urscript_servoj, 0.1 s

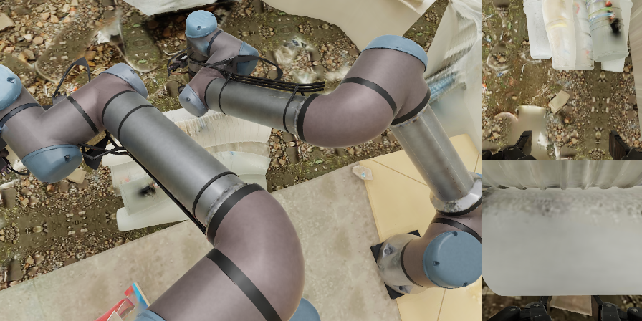R joints -55 -150 -72 -63 101 37, 610 141 18, -31 1 -95, 4 100 0, 47. L joints 113 -68 95 -117 -90 -61, 505 551 294, 0 0 -100, -100 9 0, 87. Camera 157 393 1251, 20 -24 -95, -33 -93 16
servoj([-0.9554, -2.6100, -1.2580, -1.1064, 1.7687, 0.6373]) # right
rq_move(117) # right
servoj([1.9779, -1.1892, 1.6606, -2.0336, -1.5724, -1.0676]) # left
rq_move(2) # left

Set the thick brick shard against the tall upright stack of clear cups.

servoj([-0.9556, -2.6078, -1.2576, -1.1067, 1.7695, 0.6381]) # right
rq_move(233) # right
rq_move(0) # left
